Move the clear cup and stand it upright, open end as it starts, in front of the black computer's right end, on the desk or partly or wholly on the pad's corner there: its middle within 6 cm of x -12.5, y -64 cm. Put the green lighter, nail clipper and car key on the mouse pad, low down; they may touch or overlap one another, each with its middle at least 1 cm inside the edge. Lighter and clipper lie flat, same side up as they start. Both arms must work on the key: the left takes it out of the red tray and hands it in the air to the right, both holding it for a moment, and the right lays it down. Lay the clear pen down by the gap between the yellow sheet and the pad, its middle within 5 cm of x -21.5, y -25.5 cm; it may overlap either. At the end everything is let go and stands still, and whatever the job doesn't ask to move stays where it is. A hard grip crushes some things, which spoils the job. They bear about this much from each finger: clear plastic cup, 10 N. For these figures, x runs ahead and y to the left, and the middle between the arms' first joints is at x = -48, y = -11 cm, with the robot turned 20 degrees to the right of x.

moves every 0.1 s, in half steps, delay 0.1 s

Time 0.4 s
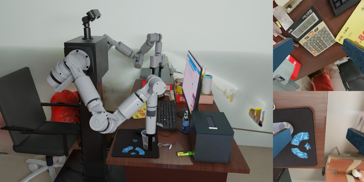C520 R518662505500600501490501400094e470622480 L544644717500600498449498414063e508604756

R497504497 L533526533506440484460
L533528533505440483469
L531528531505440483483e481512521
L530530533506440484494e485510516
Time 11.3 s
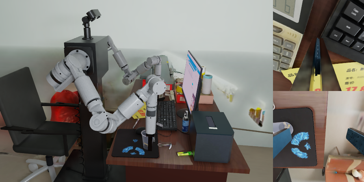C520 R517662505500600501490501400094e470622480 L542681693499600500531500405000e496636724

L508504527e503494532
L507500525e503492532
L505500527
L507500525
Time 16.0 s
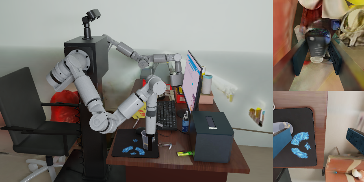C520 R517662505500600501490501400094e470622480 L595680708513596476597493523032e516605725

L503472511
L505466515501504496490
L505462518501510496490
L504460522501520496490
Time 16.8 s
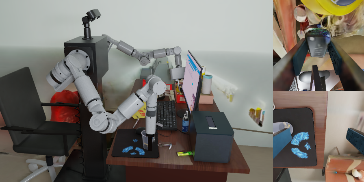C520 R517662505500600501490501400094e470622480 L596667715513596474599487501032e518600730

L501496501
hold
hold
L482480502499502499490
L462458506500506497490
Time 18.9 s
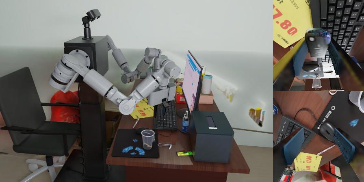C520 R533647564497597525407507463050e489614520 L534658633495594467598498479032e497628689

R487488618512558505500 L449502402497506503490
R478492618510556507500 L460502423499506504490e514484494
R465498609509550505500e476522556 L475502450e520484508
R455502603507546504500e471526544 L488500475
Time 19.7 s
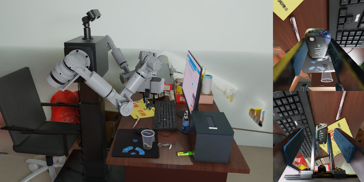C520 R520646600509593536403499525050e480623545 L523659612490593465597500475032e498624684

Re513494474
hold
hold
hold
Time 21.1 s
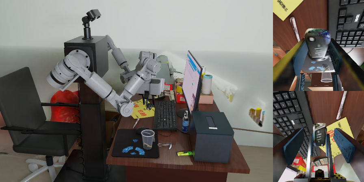C520 R520653603509593535403500525050e479625542 L523659612490593465597501475032e499624684

R501534517e498508485
R501530511
R503524511
R503522511
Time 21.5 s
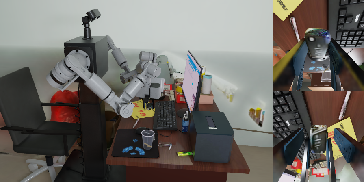C520 R521658606509593536403500525050e478627541 L523659612490593465597501475032e499624684

R500512506500500500493
R499504501500500500493
R500500500500500500487
R500500500500500500487
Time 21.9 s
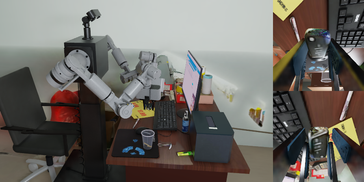C520 R521660607509593535403500525038e477628541 L523659612490593465597501475032e499624684

R500500500500500500487
R500500500500500500487
R500500500500500500487
R500500500500500500493
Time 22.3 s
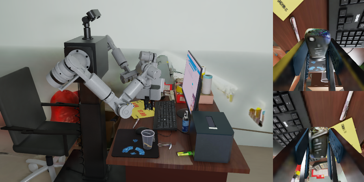C520 R521660607509593535403500525032e477628541 L523659612490593465597501475032e499624684

R500500500500500500493
R500500500500500500493
hold
hold
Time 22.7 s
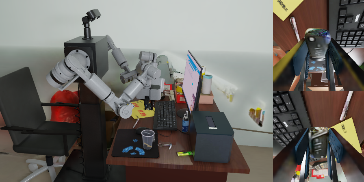C520 R521660607509593535403500525032e477628541 L523659612490593465597501475032e499624684

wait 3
L500500500500500500517
L500500500500500500517
L500500500500500500509
hold
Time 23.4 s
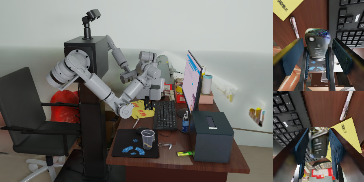C520 R521660607509593535403500525032e477628541 L523659612490593465597501475048e499623684

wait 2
L505476515
L508452529
L515446552
L519446571e541476553
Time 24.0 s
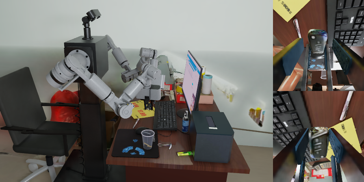C520 R521660607509593535403500525032e477628541 L524651618490593465597501474048e502621687

L517462559e538478554
L513476542
L505488521
L502496504
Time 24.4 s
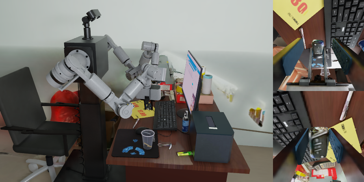C520 R521660607509593535403500525032e477627541 L527645628490593465597500475048e507618694

L500500500
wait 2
R492472485499488499490
R486446468496476499490
R488442445493458496490
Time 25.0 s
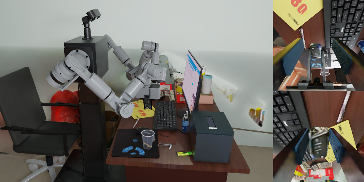C520 R519655603506594534401501516032e480624538 L527645628490593465597500475048e507618694

R487444426490442493490
R494464418490440493490e544450429
R499486418490438493490e533456422
R502504415490438493490
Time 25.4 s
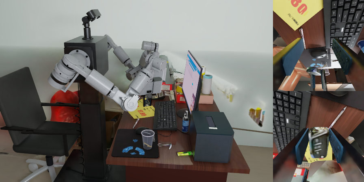C520 R517647587497596528405506468032e488616527 L527645628490593465597500475048e507618694

R505514415488438495490
R508524415488438495490
R508530418490438493490
R510544417488440495490e500478435
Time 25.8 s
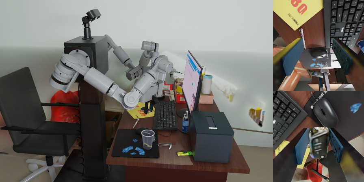C520 R518652569491598516433506426032e490611513 L527645628490593465597500475048e507618694

R516556417488440495490e496482436
R522582428491448495490
R526606442493458496490
R518596462494474497490
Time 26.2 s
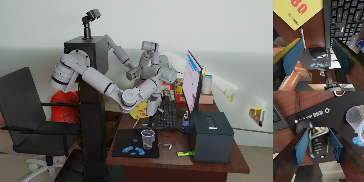C520 R523669554490599505470502405032e488610503 L527645628490593465597500475048e507618694

R512580481496488499490
R505556491
R500534497
R499516499500500500514
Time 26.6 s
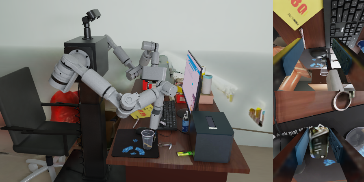C520 R525682551490599503475500403035e486614502 L527645628490593465597500475048e507618694

R500502500500500500514
R500500500500500500508
hold
hold
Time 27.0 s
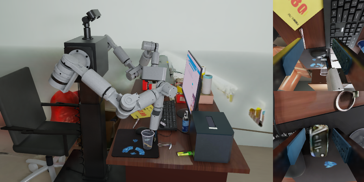C520 R525682551490600503475500403045e486613502 L527645628490593465597500475048e507618694

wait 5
R504476498
R508452497501498501500
R540456474500478506477
R569468452501460511477
R570476450501464511487
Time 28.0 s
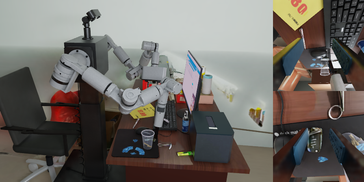C520 R534674544484599501495500400025e491604506 L527645628490593465597500475048e507618694

R563480455500468508500
R545486468500476506500
R530488482499486504500
R515494492500492503500
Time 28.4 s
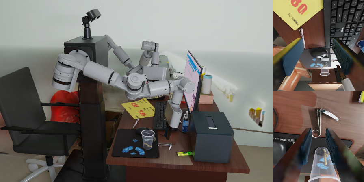C520 R543672537480598498511500401023e496594512 L527645628490593465597500475048e507618694

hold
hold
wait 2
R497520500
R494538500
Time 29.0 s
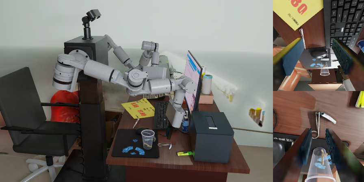C520 R544673537480598498512500401023e497593514 L527645628490593465597500475048e507618694

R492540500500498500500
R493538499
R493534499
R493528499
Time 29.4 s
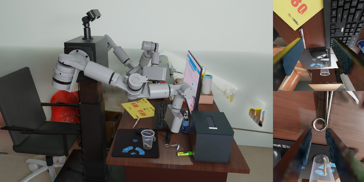C520 R542681538480598498513501401023e496597514 L527645628490593465597500475048e507618694

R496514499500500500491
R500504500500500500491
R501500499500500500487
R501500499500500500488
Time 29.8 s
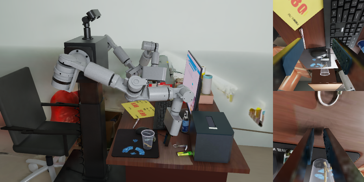C520 R541683538480598498513501401007e495598514 L527645628490593465597500475048e507618694

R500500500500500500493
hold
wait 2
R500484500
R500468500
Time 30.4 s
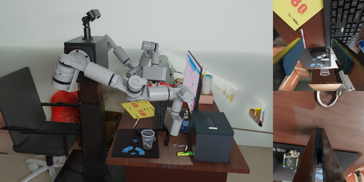C520 R541682538480598497514500401000e495598514 L527645628490593465597500475048e507618694

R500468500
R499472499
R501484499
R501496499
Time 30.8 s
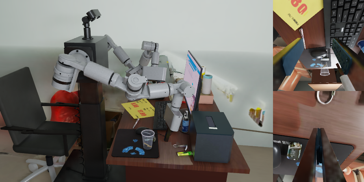C520 R542676537480598497513500401000e495596512 L527645628490593465597500475048e507618694

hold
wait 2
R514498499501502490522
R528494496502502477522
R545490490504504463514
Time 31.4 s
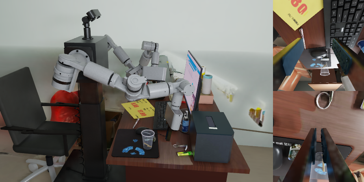C520 R545675537489599498512500401020e493598507 L527645628490593465597500475048e507618694

R559486486505506450500
R559486486505506453500
R552490485505506459500
R536492490503504470500
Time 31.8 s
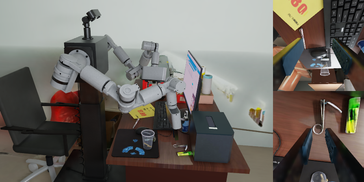C520 R558671536524597503507501400021e487604493 L527645628490593465597500475048e507618694

R520496493499502483500
R508498497500502492500
hold
hold
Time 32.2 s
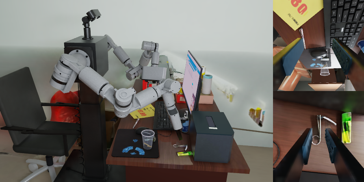C520 R560671535531595503506501400021e484607489 L527645628490593465597500475048e507618694

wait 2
R507518498500496500500
R511538497500492500500
R511540497
R510538498500496500500
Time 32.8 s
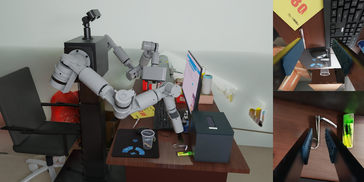C520 R562677534532595503509501400021e484609489 L527645628490593465597500475048e507618694

R510532501
R507528501
R503514503500500500491
R501504501500500500491
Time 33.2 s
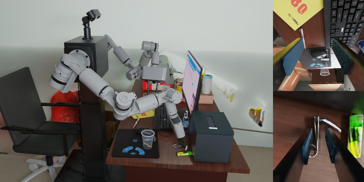C520 R563682534531595504510501401016e483611491 L527645628490593465597500475048e507618694

R500500500500500500488
R500500500500500500489
R500500500500500500494
R500500500500500500495
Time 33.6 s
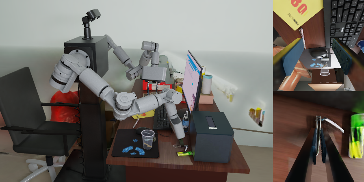C520 R564683534531595504510501401005e484610491 L527645628490593465597500475048e507618694

R500500500500500500495
hold
R500484500
R500468500
R500466500
R500472500
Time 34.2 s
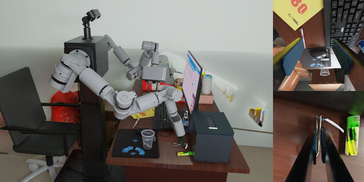C520 R563678534531595503511500401005e484609491 L527645628490593465597500475048e507618694

R500486500
R500496500
hold
hold
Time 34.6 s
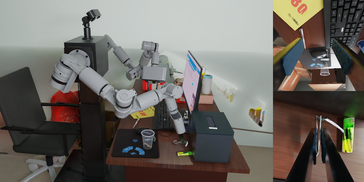C520 R564676534532595503511500401005e485607491 L527645628490593465597500475048e507618694

hold
R488478510500508500495
R476454524500518500495
R453438536500530500495
R433430547500540500495
R416440553500548500495
